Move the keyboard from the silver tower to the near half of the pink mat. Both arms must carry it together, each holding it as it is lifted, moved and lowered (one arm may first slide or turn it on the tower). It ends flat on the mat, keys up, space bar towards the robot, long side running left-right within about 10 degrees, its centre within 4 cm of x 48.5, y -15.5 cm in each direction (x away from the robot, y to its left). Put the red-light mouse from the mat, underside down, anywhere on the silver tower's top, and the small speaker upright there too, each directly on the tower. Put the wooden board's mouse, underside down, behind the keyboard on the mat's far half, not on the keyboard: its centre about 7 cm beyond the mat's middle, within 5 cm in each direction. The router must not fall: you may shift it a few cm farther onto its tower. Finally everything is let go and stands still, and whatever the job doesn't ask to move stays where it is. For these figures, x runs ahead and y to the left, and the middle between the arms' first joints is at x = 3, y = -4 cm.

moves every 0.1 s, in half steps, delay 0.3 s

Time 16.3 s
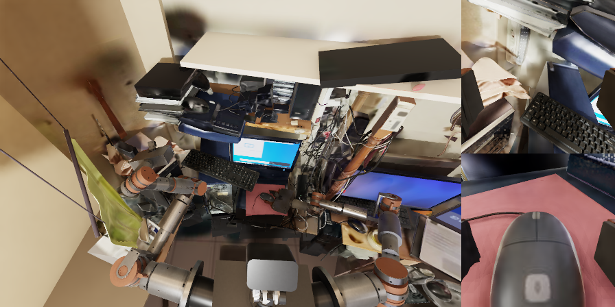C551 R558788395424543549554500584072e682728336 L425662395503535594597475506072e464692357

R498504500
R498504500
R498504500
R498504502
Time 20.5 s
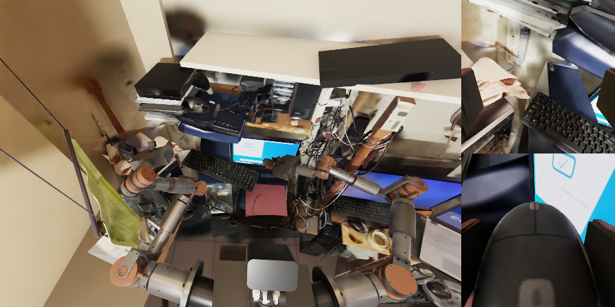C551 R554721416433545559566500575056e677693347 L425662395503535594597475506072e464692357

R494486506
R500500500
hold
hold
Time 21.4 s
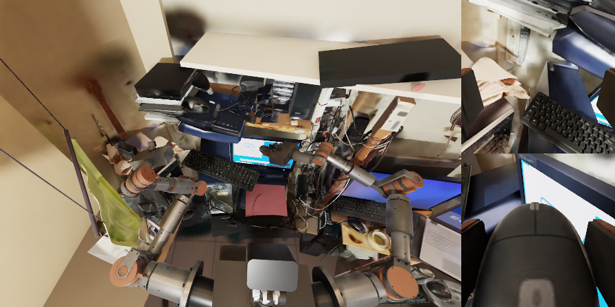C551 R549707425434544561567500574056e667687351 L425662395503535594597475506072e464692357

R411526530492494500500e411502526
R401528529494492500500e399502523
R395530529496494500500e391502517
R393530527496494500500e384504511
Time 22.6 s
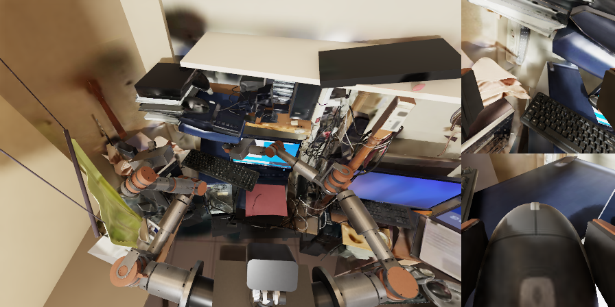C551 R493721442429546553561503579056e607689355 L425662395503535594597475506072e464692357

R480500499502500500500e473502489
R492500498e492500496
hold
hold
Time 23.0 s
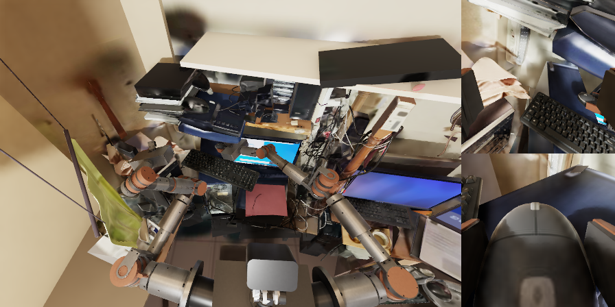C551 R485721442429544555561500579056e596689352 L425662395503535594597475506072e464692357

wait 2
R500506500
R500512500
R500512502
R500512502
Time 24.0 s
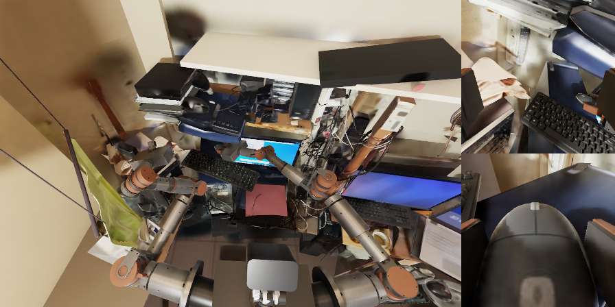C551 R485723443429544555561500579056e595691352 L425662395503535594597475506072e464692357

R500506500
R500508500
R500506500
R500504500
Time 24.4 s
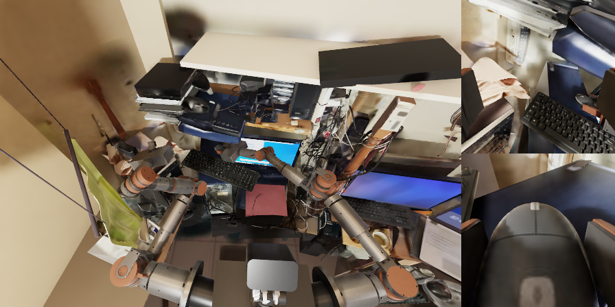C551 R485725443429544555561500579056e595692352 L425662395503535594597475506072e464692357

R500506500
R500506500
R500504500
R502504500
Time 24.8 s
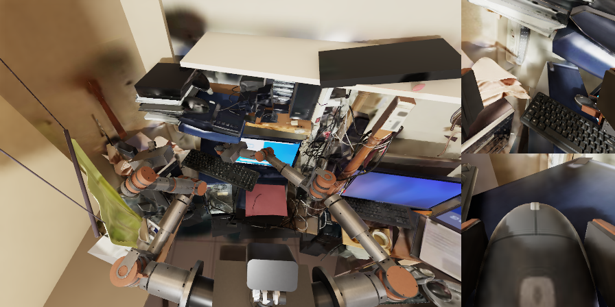C551 R485726443429544555561500579056e595692352 L425662395503535594597475506072e464692357

R502504500
R500504502
R500506500
R500506498
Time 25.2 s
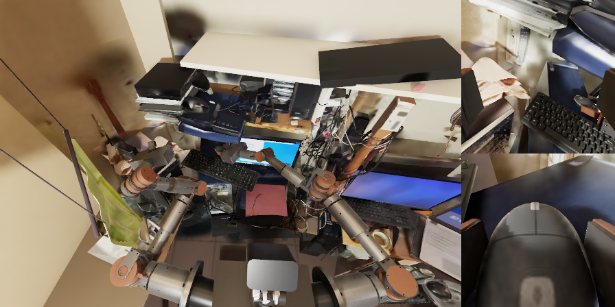C551 R485727443429544555561500579056e595693352 L425662395503535594597475506072e464692357

R500504502
hold
Re504510502
Re506508502
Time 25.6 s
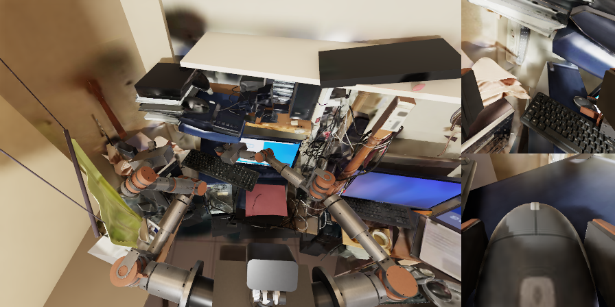C551 R485728442429544555561499580056e595694352 L425662395503535594597475506072e464692357

hold
hold
hold
hold
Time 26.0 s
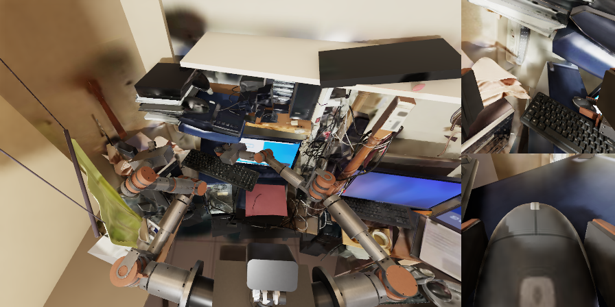C551 R484728442428544554560500580056e595695352 L425662395503535594597475506072e464692357

hold
R502500500500502500514
R500500500500502500512
hold
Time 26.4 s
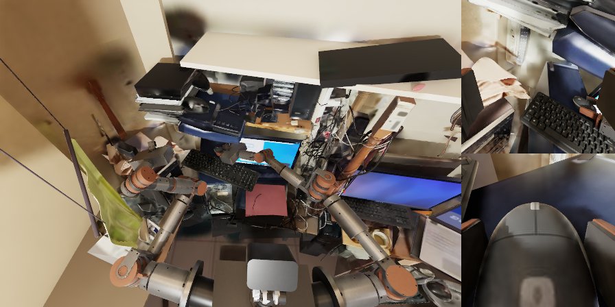C551 R484728442428544555561500580056e595695352 L425662395503535594597475506072e464692357

hold
hold
hold
R519470485
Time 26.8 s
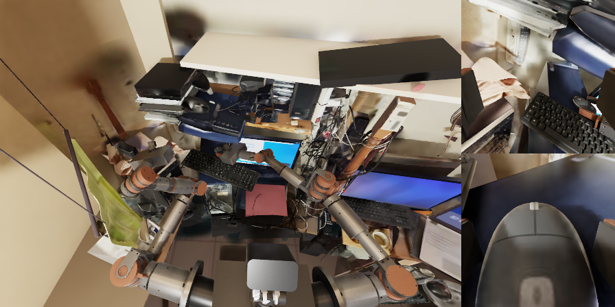C551 R484729442429544555561500579068e596695352 L425662395503535594597475506072e464692357

R537440470
R545428472
R545428474
R527458487
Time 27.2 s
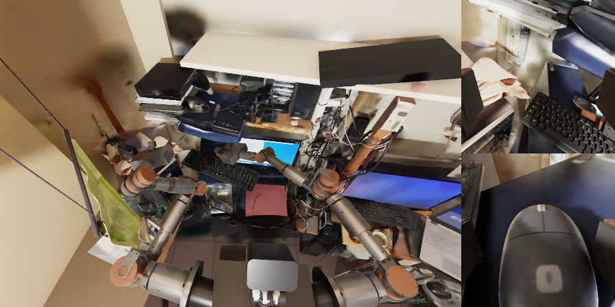C551 R488723439429544555561501579068e602689354 L425662395503535594597475506072e464692357

R508488500
hold
hold
hold
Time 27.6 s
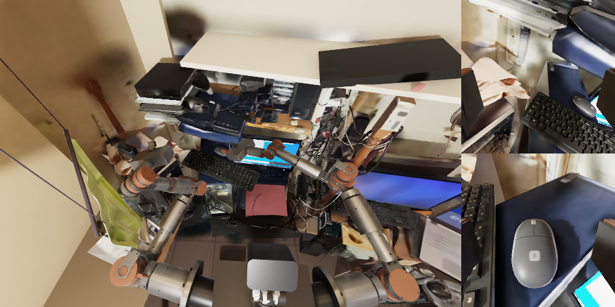C551 R494713436429543555562500579068e612679356 L425662395503535594597475506072e464692357

R500498500502500500500e502498500
R502494500510498496500e506490500
R508488498518496491500e510478498
R510480496524494489500e514466495
R514476493531492485500e516456493
R522474491535488480500e520446489
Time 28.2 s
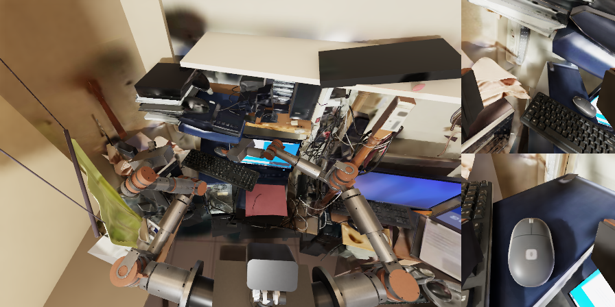C551 R494713435430543557561494579068e613677355 L425662395503535594597475506072e464692357

R527476487539486476500e523438485
R537480482543484474500e527430481
R547488478543480470500e531424475
R563498475540478466500e533420468
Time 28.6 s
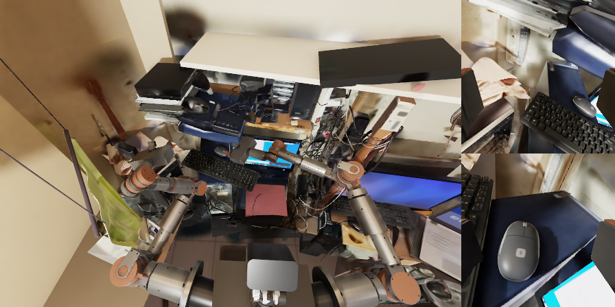C551 R498708433430537562550463578068e617666353 L425662395503535594597475506072e464692357

R581508472538476464500e534414460
R605522471532476460500e536414452
R629532466528476455500e537414444
R654540463520478455500e539414436
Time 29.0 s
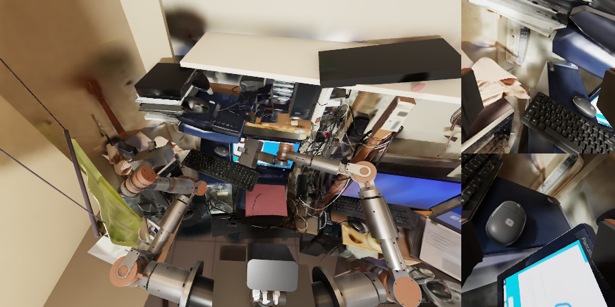C551 R509708428428535561528434570068e623651347 L425662395503535594597475506072e464692357

R678544458512480453500e537416430
R704546454502488454500e536420422
R721544442496492454500e538428418
R733538425490496456500e538434414
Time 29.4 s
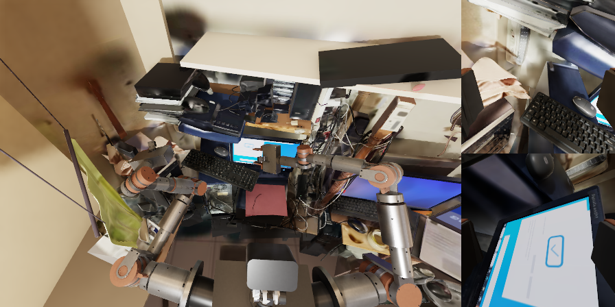C551 R539716420431548554490420559068e631633335 L425662395503535594597475506072e464692357

R738532407484502459500e536440410
R735524389478508465500e534448408
R720518374475512471500e532456410
R704516360473514475500e528464413
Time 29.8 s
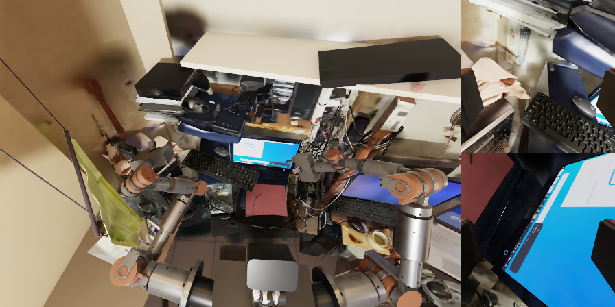C551 R588727404449572547461432562068e639618318 L425662395503535594597475506072e464692357

R679512351473516481500e526470417
R649510349473518485500e524476421
R621508354473518489500e521482429
R596506365476516493500e517488439
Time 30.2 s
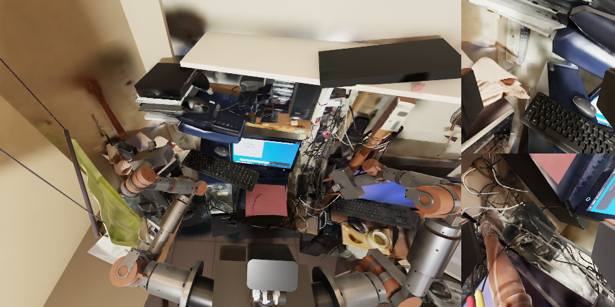C551 R640732371472591532455459579068e646609297 L425662395503535594597475506072e464692357

R573506382480514497500e516492447
R552504405484512499500e512494457
R533504430488510501500e509496470
R518502459494506500500e505498482
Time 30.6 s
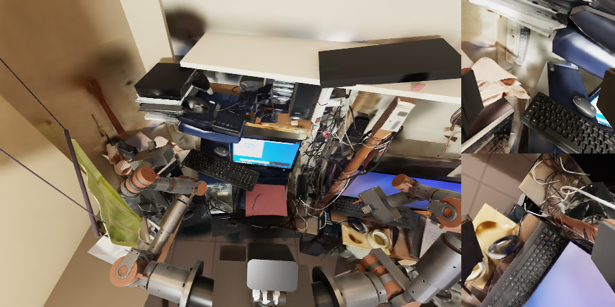C551 R660733345481596518462475589068e649606285 L425662395503535594597475506072e464692357

R507500484e500500494
hold
hold
hold
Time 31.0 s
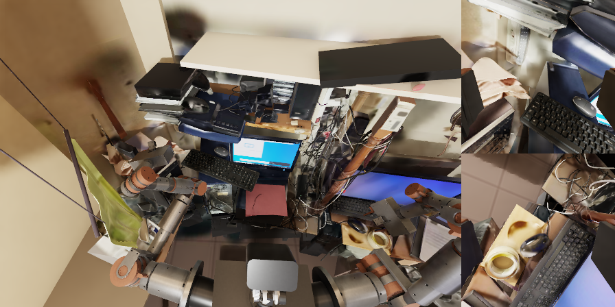C551 R666734332482597513468482593068e651605279 L425662395503535594597475506072e464692357

hold
R500508508498502502500e507504514
R503528528496512506500e530514543
R506556552494524510500e558532575
R511584568491534516500e583554600
R521612573489546519500e601578611
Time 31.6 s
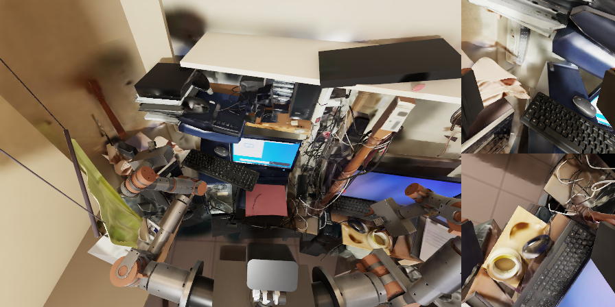C551 R667737334480597512472483595068e656608285 L425662395503535594597475506072e464692357

R535632566487558519500e609600605
R548644552487564521500e610616589
R566646533487568517500e605624565
R581638510486568511500e594618538
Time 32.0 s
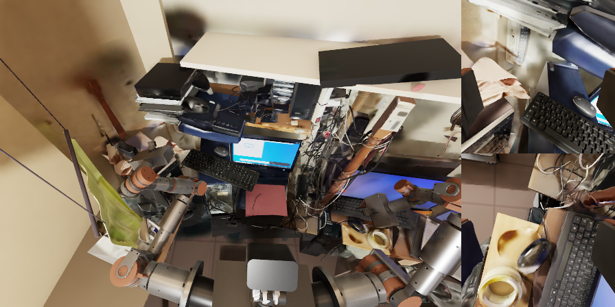C551 R671759351472595514509488599068e674622303 L425662395503535594597475506072e464692357

R584618494488560507500e577602516
R573590483492548504500e558578501
R545554484496528502500e534546498
R516520491498510502500e512518499
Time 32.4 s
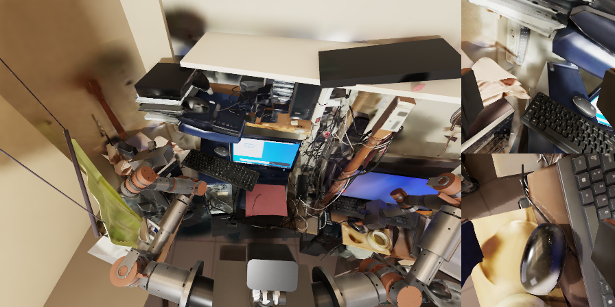C551 R685784356472594520552497585068e692642314 L425662395503535594597475506072e464692357

R504504496
hold
hold
hold
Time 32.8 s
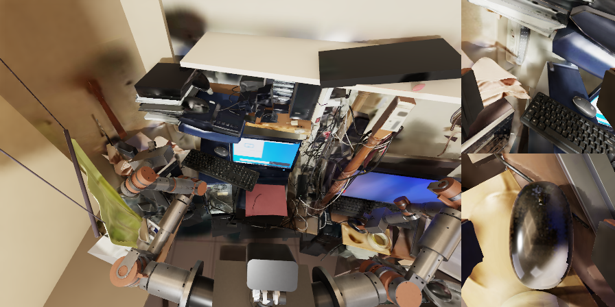C551 R693794354474594523566500575068e699652314 L425662395503535594597475506072e464692357

R502510502
R502520502
R502522500
R504518498
R504516498498500498500
R502516500
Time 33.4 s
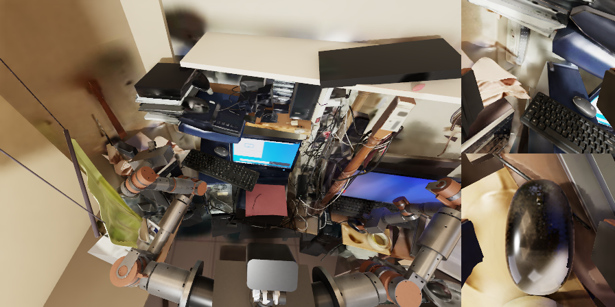C551 R694796354474594522566501575068e699654315 L425662395503535594597475506072e464692357

R500512500
R500510500
R500512500
R500512498
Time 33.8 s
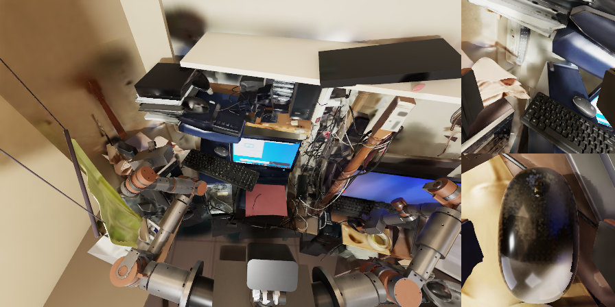C551 R694800354475594522566501575068e700657317 L425662395503535594597475506072e464692357

R500510498
R500508500
R500508500
R500506500
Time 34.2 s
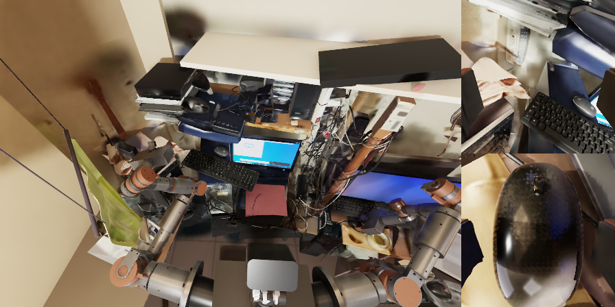C551 R694802354475594522566501575068e700659318 L425662395503535594597475506072e464692357

R500506498
R500506498
R500506500
R500506500
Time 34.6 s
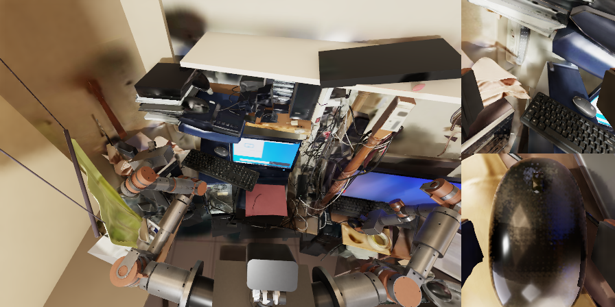C551 R694804354475594522566501575068e701660318 L425662395503535594597475506072e464692357

R500504500
R500504500
R500504500
R500506498
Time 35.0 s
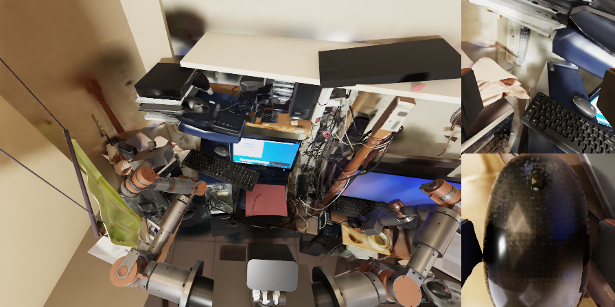C551 R694805354475594522566501575068e701661318 L425662395503535594597475506072e464692357

R502506498
R502504500
R500504500
R500504500
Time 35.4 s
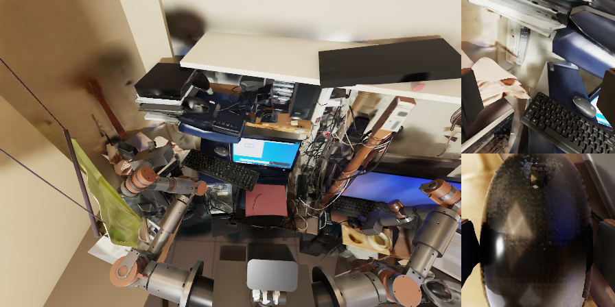C551 R694806354475594522566501575068e701662319 L425662395503535594597475506072e464692357

hold
hold
hold
hold
